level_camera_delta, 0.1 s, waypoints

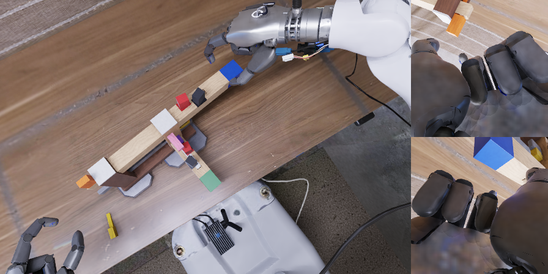R 42 527 262, -42 85 -32, 63 2 -78, 55, tips -28 -131 240, -25 -193 239, -4 -138 138, 19 -142 130, 32 -145 124. L -245 484 -64, 38 51 77, -90 2 43, 37, tips -50 144 230, -48 188 230, -18 138 131, 4 142 127, 22 144 123. Camera 768, 0 98 21, 100 0 0

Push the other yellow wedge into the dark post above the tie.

R500500500500499500503i500500500 L484583487485481494503t501501500i500499500l500500500
